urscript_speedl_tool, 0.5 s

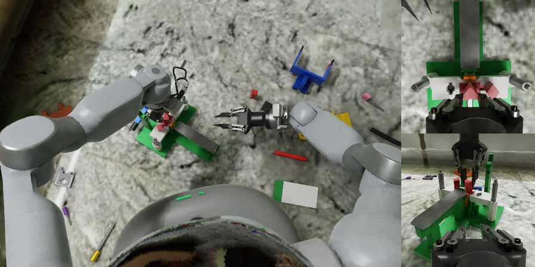R 53 1169 333, -91 41 8, 8 -1 100, 26. L -123 1162 344, 1 100 0, -54 1 -84, 25. Camera 1261, 0 97 24, 100 0 0

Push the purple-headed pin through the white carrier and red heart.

speedl(in_tool([0.000, 0.000, 0.000, 0.00, 0.00, 0.00]), a=5) # right
rq_move(188) # right
speedl(in_tool([0.000, 0.000, -0.016, 0.00, 0.00, 0.00]), a=5) # left
rq_move(149) # left
